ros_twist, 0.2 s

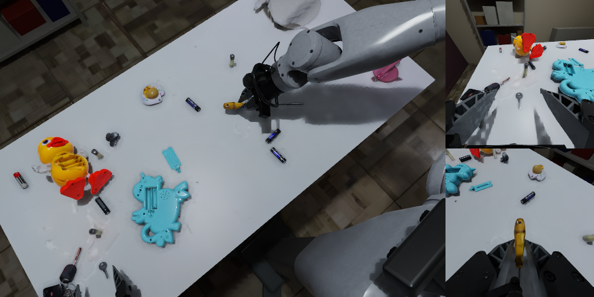R 441 -114 43, 36 44 -82, 78 -63 0, 18. L 330 420 54, 83 -19 -52, -23 -97 0, 81. Camera 211 157 747, 23 -20 -95, -66 -75 0

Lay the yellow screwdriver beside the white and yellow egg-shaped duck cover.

right_twist: {linear: {x: -0.002, y: 0.000, z: -0.002}, angular: {x: 0.00, y: 0.00, z: 0.00}}
right_gripper: {position: 0.005}
left_twist: {linear: {x: 0.000, y: 0.000, z: 0.000}, angular: {x: 0.00, y: 0.00, z: 0.00}}
left_gripper: {position: 0.082}
